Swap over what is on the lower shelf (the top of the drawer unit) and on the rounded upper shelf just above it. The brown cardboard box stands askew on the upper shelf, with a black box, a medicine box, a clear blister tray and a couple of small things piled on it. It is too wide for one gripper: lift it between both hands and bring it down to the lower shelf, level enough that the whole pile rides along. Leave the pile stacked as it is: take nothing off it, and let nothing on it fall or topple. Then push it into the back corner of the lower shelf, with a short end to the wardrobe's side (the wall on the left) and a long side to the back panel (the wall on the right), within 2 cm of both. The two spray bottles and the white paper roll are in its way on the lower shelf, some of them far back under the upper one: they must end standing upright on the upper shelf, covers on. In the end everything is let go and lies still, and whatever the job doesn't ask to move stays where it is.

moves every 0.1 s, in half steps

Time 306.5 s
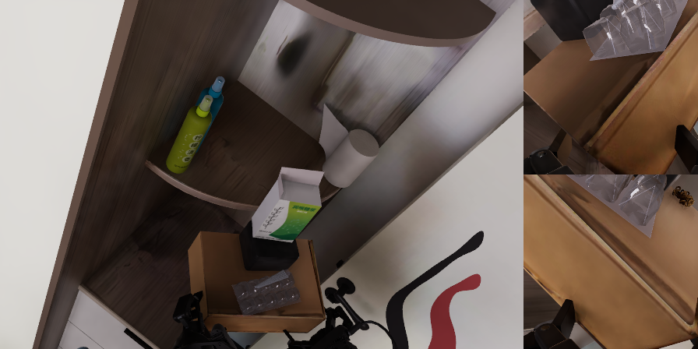C548 R629766375468551580563448558088 L579765371535540584570548448088

R496502501 L507504496
R496502501 L507504496
R496502501 L507506496
R494502501 L507504496
R494502501 L507504498
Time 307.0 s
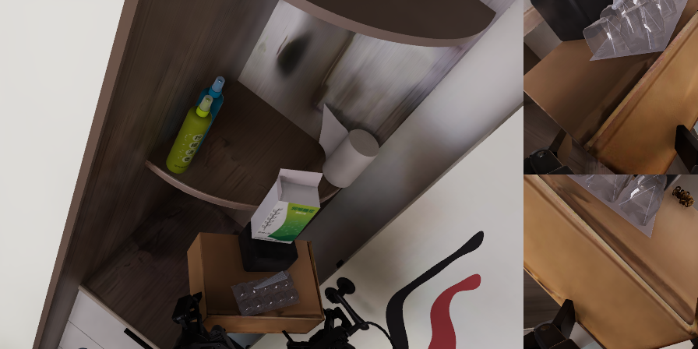C548 R629767375468551580563448558088 L579766370535540584570548448088

R496502501 L507504498
R496500501 L507504498
R496502501 L507504496
R494502501 L507506496
R494502501 L507506496
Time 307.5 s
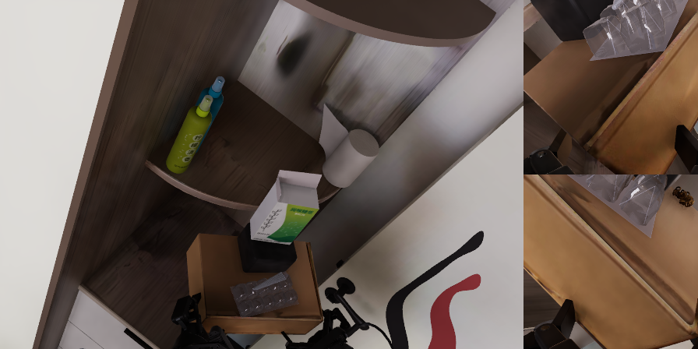C548 R629769375468551580563448558088 L579768371535540584570548448088

R494500501 L507504496
R496500501 L507504496
R496500501 L507502496
R496498501 L507502496
R496496501 L507500496
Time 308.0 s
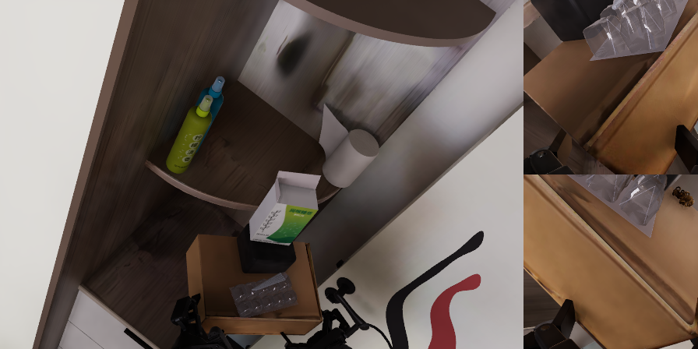C548 R629769375468551580563448558088 L579768370535540584570548448088

R496496501 L507500496
R496496501 L507498496
R494496501 L507498496
R494496501 L507498496
R496496501 L507498496
R496496501 L507498496
R496496501 L507498496
R496494501 L507498498
R496494501 L507498498
R496494501 L507498496
R496506501 L507510496
R496518501 L507522498
R497528503 L509532498502504500500
R497528503504498501500 L509532498
R497530503 L509532498
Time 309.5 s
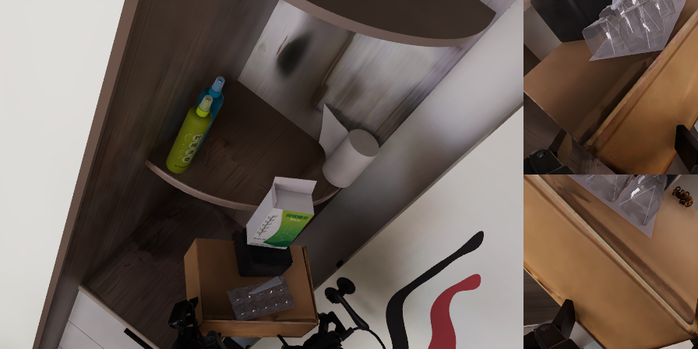C548 R629774376468551580563448558088 L579773371536540585570549448088

R496530501 L509532498
R498528501 L509530498
R498528501 L509530498
R496516501 L507520498
R496518501 L509520496
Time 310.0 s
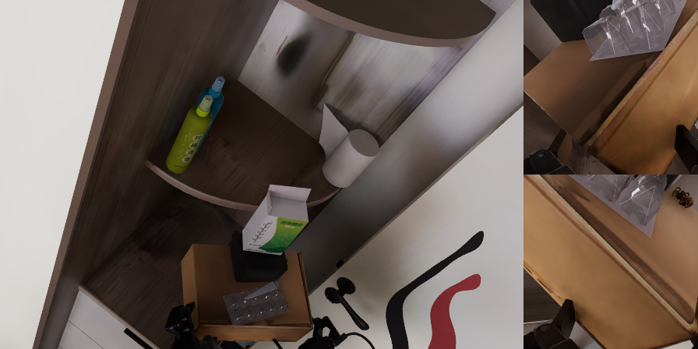C548 R630781376468550581563448557088 L579780371536540585570549448088

R498520501504498501500 L509522496502502500500
R497530503 L509532498
R497530503 L509530498
R497530503 L509530498
R498530501 L511530498
